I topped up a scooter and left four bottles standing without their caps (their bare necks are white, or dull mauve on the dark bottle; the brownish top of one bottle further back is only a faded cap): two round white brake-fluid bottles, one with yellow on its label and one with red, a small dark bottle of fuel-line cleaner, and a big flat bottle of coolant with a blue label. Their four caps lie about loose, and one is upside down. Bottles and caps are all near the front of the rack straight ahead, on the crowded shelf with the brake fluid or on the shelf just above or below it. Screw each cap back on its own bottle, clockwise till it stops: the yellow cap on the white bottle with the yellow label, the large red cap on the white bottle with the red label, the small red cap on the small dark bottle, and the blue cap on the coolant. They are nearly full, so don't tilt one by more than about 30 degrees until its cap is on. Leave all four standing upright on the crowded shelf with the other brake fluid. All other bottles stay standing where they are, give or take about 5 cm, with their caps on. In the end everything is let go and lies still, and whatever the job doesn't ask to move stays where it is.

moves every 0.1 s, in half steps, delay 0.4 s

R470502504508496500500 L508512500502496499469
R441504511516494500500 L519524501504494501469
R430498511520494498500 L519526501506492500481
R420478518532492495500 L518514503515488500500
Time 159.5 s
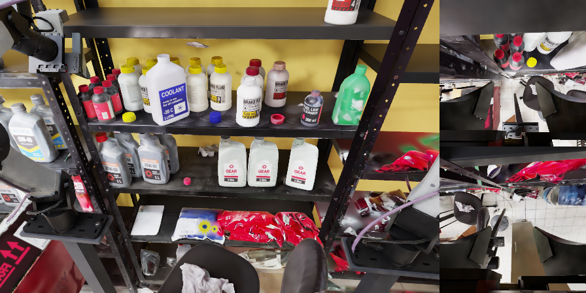C536 R646567398507587548599500486087 L395568431509556582599499489087

R420476525536494496500 L513506511521484500500
R426486525533494499500 L513502511521486500500
R424488534534492501500 L513506515520484498500
R423490538536492502500 L514510521520480498500
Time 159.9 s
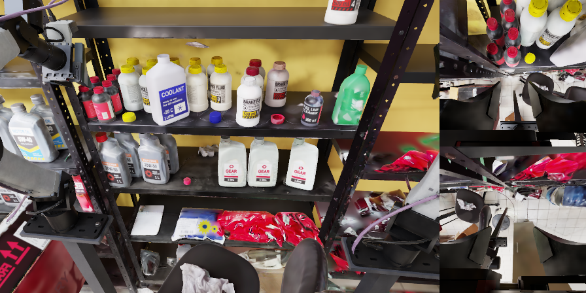C536 R638572397505587549599501489087 L399575430510559580599499489056

R431490536532492503500 L514508519520482498500
R430486538534492503500 L514508521520480498500
R427486543536492502500 L512508521524478497500
R436488537532494503500 L512502520522482496500
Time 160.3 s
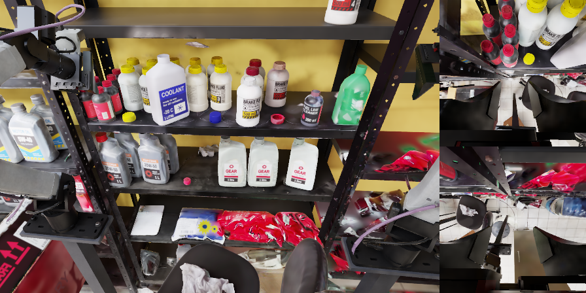C536 R628572398504582558600500493087 L402579430507557582600501492056

R438488538532496503500 L513506523522480496500
R440488544534496503500 L515506531524478495500
R448488537530498502500 L516506527522482496500
R447486540532498501500 L517514531520480496500
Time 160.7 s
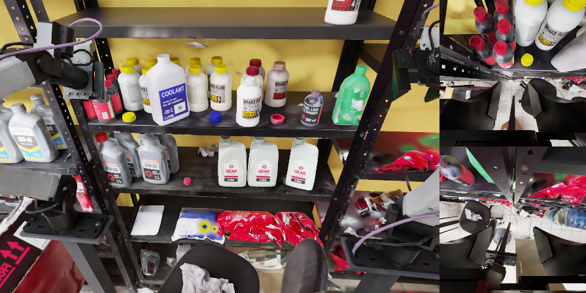C536 R614576403498574567600502501087 L407587431502554584600503496056

R444484545535498500500 L518518534519478495500
R454484536532498501500 L517514531517480495500
R451482539534500503500 L519518530517478495500
R448478544537500504500 L524522533519476495500
